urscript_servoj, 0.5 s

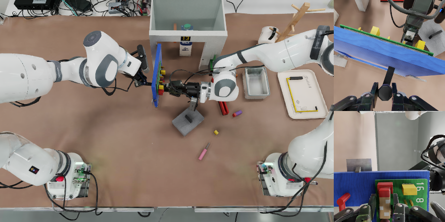R joints -17 53 60 -127 122 136 80, 361 48 181, 10 100 -1, -2 1 100, 30. L joints -29 -5 -14 -141 -31 153 58, 381 139 210, 8 -38 -92, -97 -23 1, 23. Camera -89 21 1043, 35 1 -94, 0 -100 -1
servoj([-0.2950, 0.9167, 1.0522, -2.2118, 2.1236, 2.3811, 1.3961]) # right
rq_move(165) # right
servoj([-0.5130, -0.0855, -0.2517, -2.4623, -0.5331, 2.6641, 1.0150]) # left
rq_move(187) # left

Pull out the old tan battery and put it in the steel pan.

servoj([-0.2946, 0.9223, 1.0511, -2.2092, 2.1236, 2.3825, 1.3961]) # right
rq_move(255) # right
rq_move(255) # left
